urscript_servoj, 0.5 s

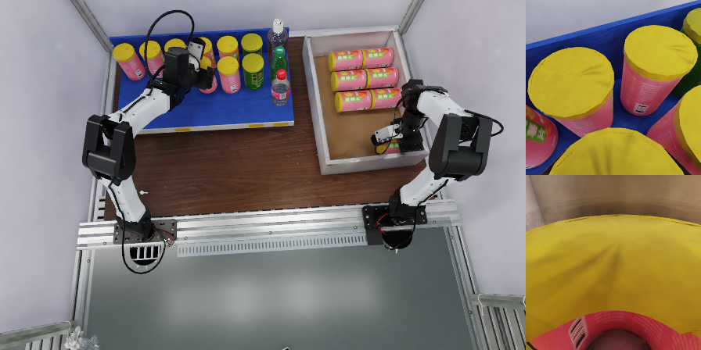R joints -9 96 57 -60 9 -100, 232 -463 37, -18 -13 -97, 98 2 -18, 77. L joints -23 110 78 -3 2 1, 505 184 152, 75 -35 -57, -42 -91 0, 68. Camera -181 21 1031, 32 -1 -95, -6 -100 -1
servoj([-0.1511, 1.6791, 0.9999, -1.0528, 0.1536, -1.7443]) # right
rq_move(44) # right
servoj([-0.3976, 1.9253, 1.3644, -0.0440, 0.0307, 0.0161]) # left
rq_move(68) # left

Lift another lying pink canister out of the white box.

servoj([-0.1530, 1.6854, 0.9987, -1.0381, 0.1559, -1.7478]) # right
rq_move(89) # right
servoj([-0.3992, 1.9360, 1.3611, -0.0344, 0.0297, 0.0146]) # left
rq_move(27) # left
